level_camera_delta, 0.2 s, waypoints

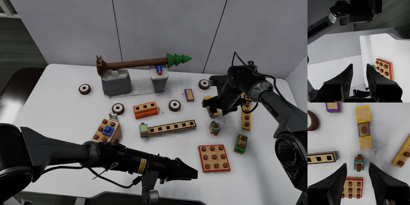R 237 606 380, -3 100 6, 100 3 8, 44. L 100 548 140, 95 28 -15, -26 96 13, 28. Camera 697, 0 82 57, 100 0 0

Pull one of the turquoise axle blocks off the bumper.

R504504485497502497506 L500500500500500500501
